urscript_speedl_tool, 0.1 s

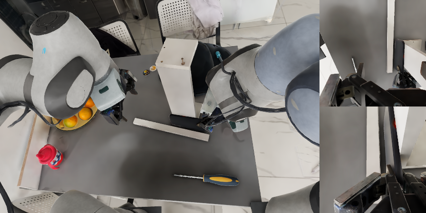R 2 816 400, -64 76 9, 33 17 93, 10. L -205 511 329, 4 99 11, 34 -12 93, 88. Camera 868, -18 83 52, 98 21 0

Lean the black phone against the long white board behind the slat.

speedl(in_tool([0.000, 0.000, 0.000, 0.05, 0.01, 0.01]), a=5) # right
rq_move(255) # right
speedl(in_tool([0.000, 0.000, 0.000, 0.00, 0.00, 0.00]), a=5) # left
rq_move(0) # left
